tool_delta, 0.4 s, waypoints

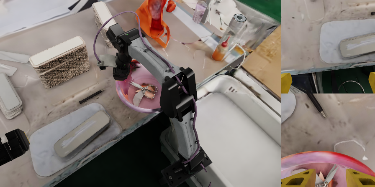R -73 652 483, -26 96 13, -2 -14 99, 35. L -351 499 109, -23 88 41, 86 -1 50, 94. Camera 811, 3 86 50, 100 -4 0

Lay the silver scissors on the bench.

R406510496502507548501 L500500500
